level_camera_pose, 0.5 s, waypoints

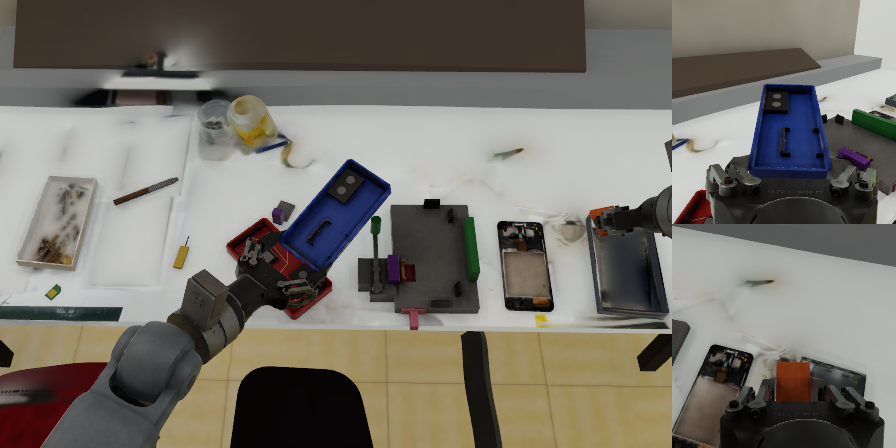R 413 868 570, -9 86 50, 98 -2 20, 37. L -40 872 521, 58 34 74, 77 4 -63, 84. Camera 965, 0 84 54, 100 0 0
R603717392491586550598498520037 L490718380558534574577504437084

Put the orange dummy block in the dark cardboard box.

R618735394494587550599500511000 L490718380558534574577504437043
